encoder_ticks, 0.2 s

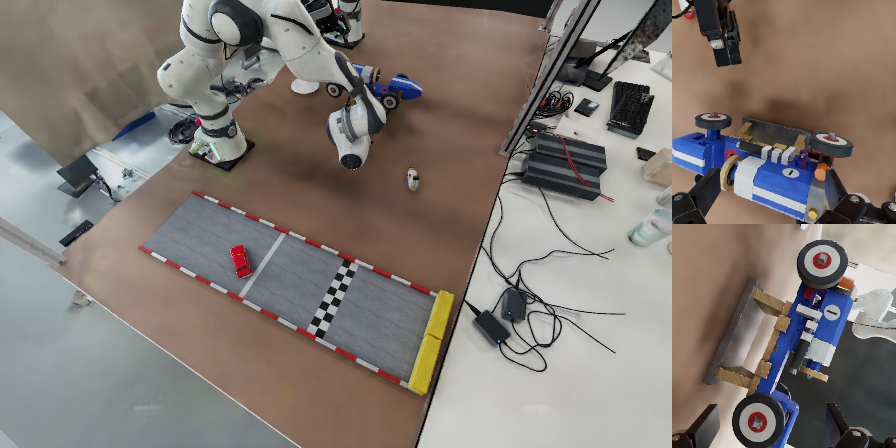R joints 0 37 10 -119 77 101 93, 445 -176 128, -28 95 -16, -41 4 91, 88. L joints -47 28 -35 -87 38 105 -12, 267 -102 292, 34 9 -94, -92 -20 -35, 88. Camera 846 -1128 869, -28 48 -83, 87 49 -2
2053,2465,2165,695,2922,3200,3108,88,1509,2364,1650,1056,2477,3246,1907,88

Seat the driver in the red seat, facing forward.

2052,2482,2138,790,2822,3187,3061,88,1522,2275,1666,968,2536,3350,1820,88
